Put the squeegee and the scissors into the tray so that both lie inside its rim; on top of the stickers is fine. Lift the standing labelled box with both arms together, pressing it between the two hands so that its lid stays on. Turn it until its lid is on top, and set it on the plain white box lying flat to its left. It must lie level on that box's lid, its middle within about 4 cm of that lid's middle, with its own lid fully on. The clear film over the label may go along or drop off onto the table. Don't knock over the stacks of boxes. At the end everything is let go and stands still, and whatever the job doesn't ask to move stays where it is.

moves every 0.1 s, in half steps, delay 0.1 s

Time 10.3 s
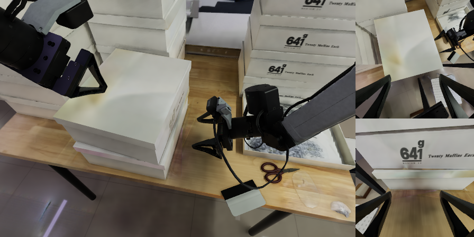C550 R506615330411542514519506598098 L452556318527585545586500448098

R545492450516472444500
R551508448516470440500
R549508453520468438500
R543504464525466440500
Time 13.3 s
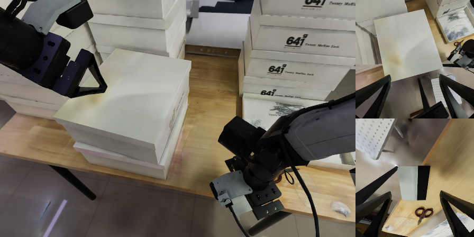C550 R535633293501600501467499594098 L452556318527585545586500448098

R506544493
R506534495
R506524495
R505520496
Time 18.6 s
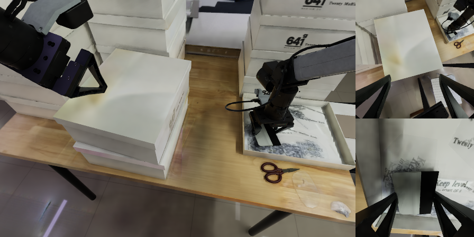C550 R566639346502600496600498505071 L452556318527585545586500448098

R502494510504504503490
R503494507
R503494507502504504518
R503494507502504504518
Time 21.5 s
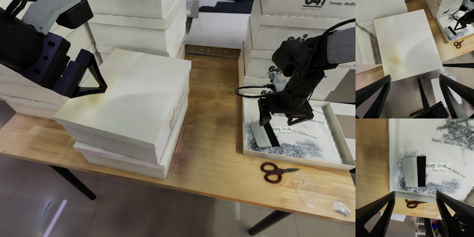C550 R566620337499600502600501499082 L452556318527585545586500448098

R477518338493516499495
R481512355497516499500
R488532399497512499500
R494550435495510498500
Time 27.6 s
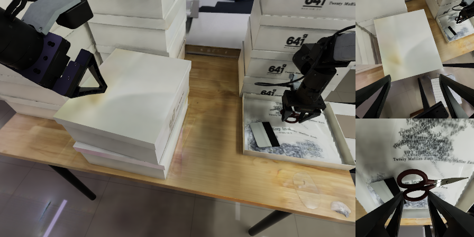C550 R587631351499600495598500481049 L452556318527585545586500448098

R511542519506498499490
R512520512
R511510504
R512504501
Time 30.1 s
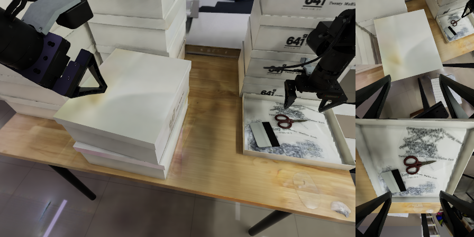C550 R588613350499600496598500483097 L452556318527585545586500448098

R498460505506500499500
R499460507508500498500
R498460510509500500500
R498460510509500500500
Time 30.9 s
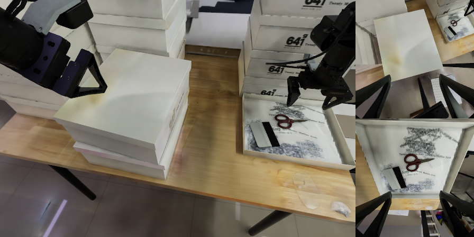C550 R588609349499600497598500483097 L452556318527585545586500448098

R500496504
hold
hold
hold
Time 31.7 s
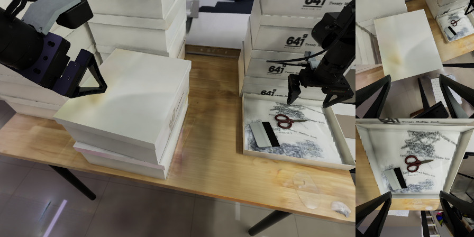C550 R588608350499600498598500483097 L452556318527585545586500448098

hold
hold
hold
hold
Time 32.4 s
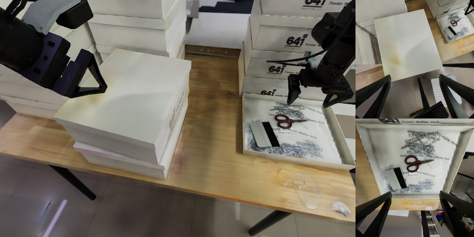C550 R588608350499600498598500483097 L452556318527585545586500448098

done
